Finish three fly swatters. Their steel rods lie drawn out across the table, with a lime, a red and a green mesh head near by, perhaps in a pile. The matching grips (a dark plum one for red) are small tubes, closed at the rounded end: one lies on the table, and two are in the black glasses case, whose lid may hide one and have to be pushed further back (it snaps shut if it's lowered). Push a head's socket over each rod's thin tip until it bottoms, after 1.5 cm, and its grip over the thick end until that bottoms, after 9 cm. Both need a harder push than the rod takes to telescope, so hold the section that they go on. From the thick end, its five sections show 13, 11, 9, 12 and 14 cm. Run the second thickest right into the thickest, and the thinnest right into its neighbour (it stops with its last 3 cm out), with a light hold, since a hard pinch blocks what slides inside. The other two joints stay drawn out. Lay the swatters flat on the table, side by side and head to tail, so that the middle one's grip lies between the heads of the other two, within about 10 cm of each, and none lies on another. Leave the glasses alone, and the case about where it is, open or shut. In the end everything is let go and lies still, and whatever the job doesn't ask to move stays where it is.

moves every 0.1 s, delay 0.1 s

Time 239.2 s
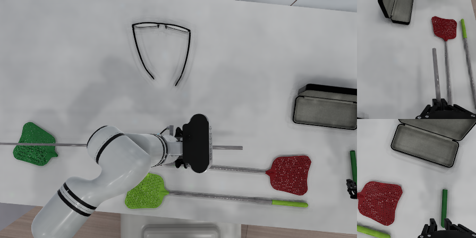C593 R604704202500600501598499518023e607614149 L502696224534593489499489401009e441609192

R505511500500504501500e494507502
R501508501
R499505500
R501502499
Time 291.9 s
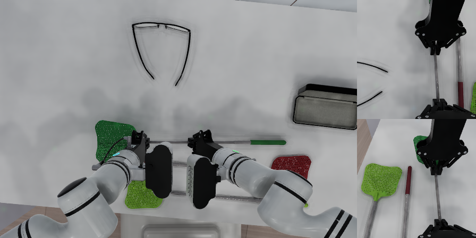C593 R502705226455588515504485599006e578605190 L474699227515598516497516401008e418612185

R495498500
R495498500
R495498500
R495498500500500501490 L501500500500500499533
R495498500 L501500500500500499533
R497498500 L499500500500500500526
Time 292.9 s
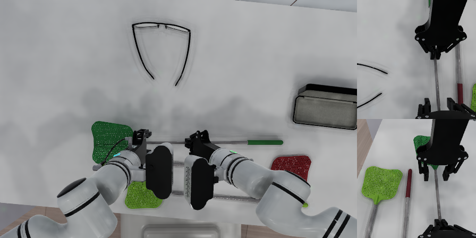C593 R500704226454588515504485599006e578605190 L475699226516598515497516401039e418613185

hold
hold
L499496500
L500492500
R501499500499500499495 L498483499
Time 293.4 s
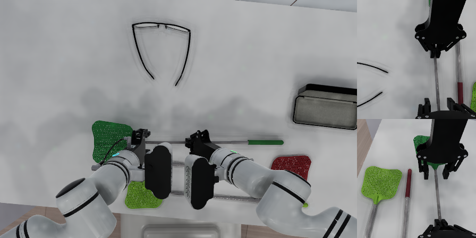C593 R500704226454588515504485599005e578605190 L475698227515598516497516401039e417612185

R502498500497501498496 L497476498499500500500
R512498500494502496496 L484473495497500500500
R522500499491502494495 L474472491496500499500
R535506499491503494495 L460474487495499499500
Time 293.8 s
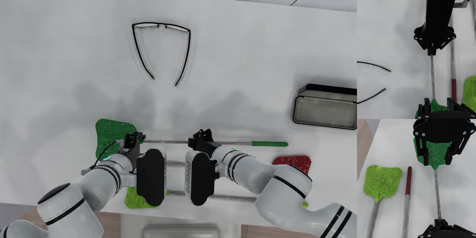C593 R503703227459590511505490599005e577603191 L471689225516598513497514401039e412607186

R541510498492503495495 L455475485495498499500
R535515497494503496495 L451476484494498499500
R523516498496502497495 L452476484494499499500
R508515497 L455477485494498499500
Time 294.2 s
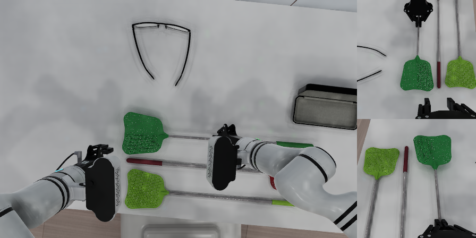C593 R518708228466594504507498600005e578603191 L454678218519598506498507400039e399601180

R501514496 L458478485495498499500e475487479
R497510496 L470484489496499499500e484493484
R498508497 L480491491497499499500
R498506498 L492496495
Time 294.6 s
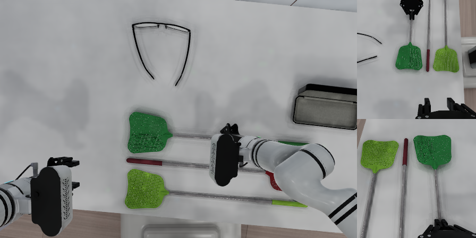C593 R519712228467594503507499600005e577606190 L440670213521598501499501400039e390596172

R498505497 L497499498
R498503498
R499503498
R499502498
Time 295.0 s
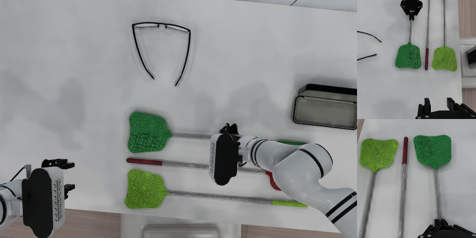C593 R519714228467594503507499600005e576607190 L438670212521598500500500400039e389595171

R498501497
R499501498
R499501498
R499501498
hold
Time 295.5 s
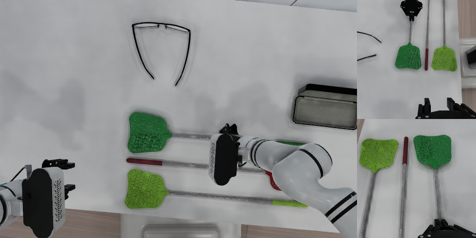C593 R519714227466594503508499600005e576608190 L439670212521598500500500400039e389595171

hold
R500500499499500500514
R500500500499500500512
R500500501500500500510
hold
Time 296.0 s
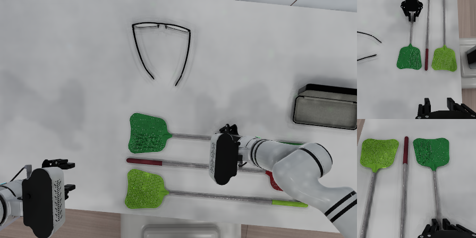C593 R519714227466594502508500600016e575608190 L439670212521598500500500400039e389595171

hold
hold
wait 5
R501496500
R502493499
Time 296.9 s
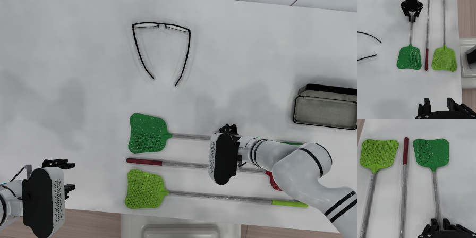C593 R519714227466594502508500600017e576607190 L439670212521598500500500400039e389595171

R507484499
R512477499
R521470499500500497500
R527466498500500496500
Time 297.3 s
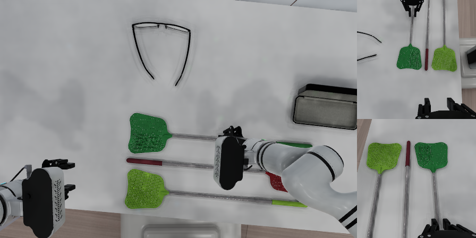C593 R522707226467594502507501600017e581602190 L439670212521598500500500400039e389595171

R533463497501498494500
R538462496500499492500
R538461496500498492500
R537461496500498493500
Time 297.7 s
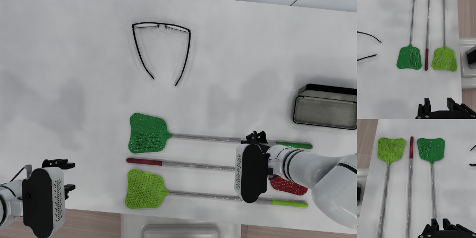C593 R535692224475597501505500600017e589589189 L439670212521598500500500400039e389595171

R536461495500499493500
R537460495500499492500
R535462495500499493500e513475488
R532464496500499494500e511479488
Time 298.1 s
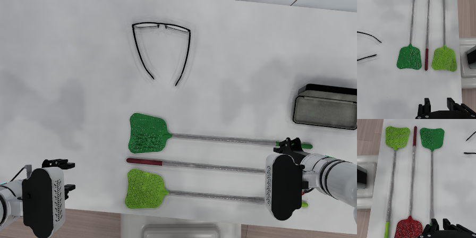C593 R549676222486599501502500600017e595576186 L439670212521598500500500400039e389595171

R524476495499499495500
R515485496499499497500
R504492498
R501497499
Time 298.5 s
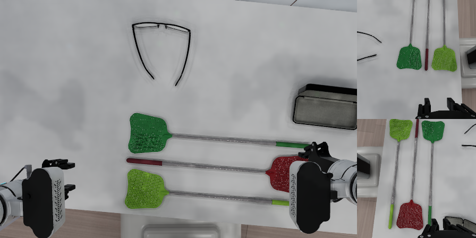C593 R558668222492600500501500600017e598570183 L439670212521598500500500400039e389595171

hold
hold
hold
hold
hold
